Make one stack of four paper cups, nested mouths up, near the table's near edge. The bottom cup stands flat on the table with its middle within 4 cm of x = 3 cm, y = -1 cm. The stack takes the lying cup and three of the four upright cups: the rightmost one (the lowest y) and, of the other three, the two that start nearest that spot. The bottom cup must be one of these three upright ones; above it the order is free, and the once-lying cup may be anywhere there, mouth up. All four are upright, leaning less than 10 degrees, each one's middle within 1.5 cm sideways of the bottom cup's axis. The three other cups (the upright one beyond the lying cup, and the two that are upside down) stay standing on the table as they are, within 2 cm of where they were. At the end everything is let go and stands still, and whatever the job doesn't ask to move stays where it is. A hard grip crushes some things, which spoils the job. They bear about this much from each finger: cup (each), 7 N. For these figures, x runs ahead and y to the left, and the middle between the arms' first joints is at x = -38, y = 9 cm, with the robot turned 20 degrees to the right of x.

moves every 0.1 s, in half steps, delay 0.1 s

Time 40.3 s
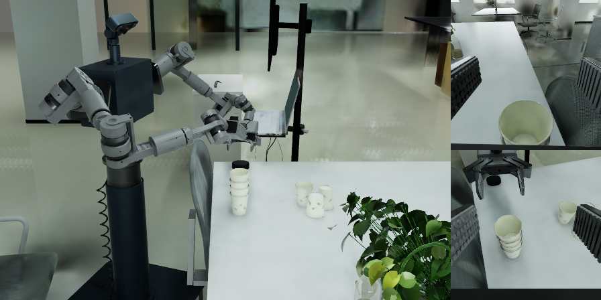C520 R513641658530550582594498466078e431611547 L511661688483516403401500517079e502652838

hold
hold
hold
hold
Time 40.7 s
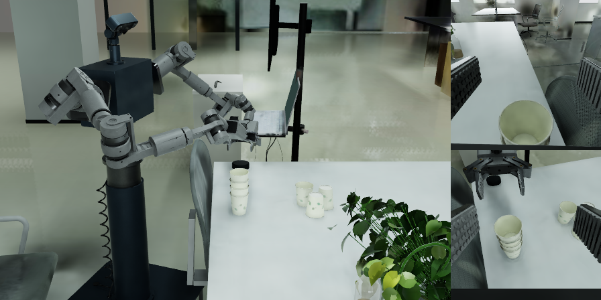C520 R513641658530550582594498466078e431611547 L511661688483516403401500517079e502652838

hold
hold
hold
hold
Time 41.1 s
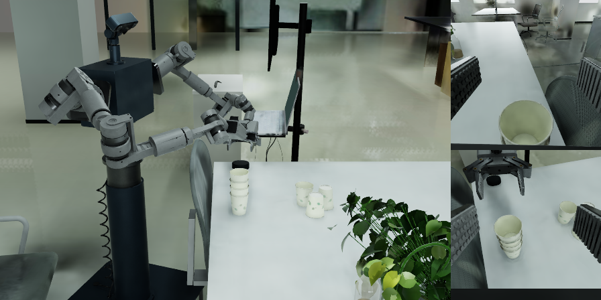C520 R513641658530550582594498466078e431611547 L511661688483516403401500517079e502652838

done
